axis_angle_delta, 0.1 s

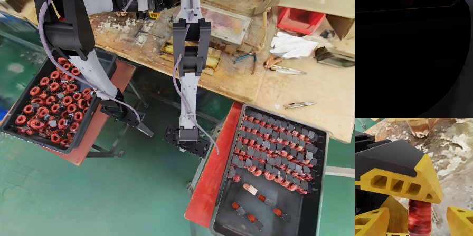R 462 167 197, 9 78 -62, 90 -33 -29, 54. L 463 176 183, 65 -68 -34, -67 -30 -68, 49. Camera -77 -168 654, 23 12 -96, 41 -91 -1

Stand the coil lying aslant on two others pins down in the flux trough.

right position: -0.2 -0.1 -1.0; rotation: -0.53 0.84 -0.06 1.8; gripper: 5.4
left position: 0.0 0.0 0.0; rotation: -0.21 0.65 0.73 0.1; gripper: 0.5
